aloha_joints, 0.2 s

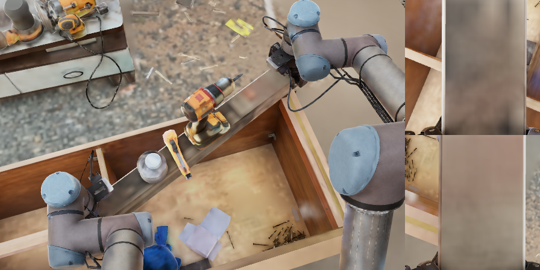R joints 75 -53 81 -119 -91 59, 716 -365 470, 2 -3 -100, 96 29 1, 78. L joints 76 -75 120 -137 -92 -120, 510 313 449, 2 -2 -100, -96 -29 -1, 78. Camera 132 148 1641, 39 -16 -91, -37 -93 0
[1.327, -1.302, 2.097, -2.392, -1.599, -2.096, 0.89, 1.313, -0.920, 1.415, -2.084, -1.583, 1.033, 0.89]

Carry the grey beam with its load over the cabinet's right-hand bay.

[1.334, -1.289, 2.071, -2.388, -1.604, -2.077, 0.77, 1.308, -0.931, 1.423, -2.091, -1.585, 1.044, 0.77]
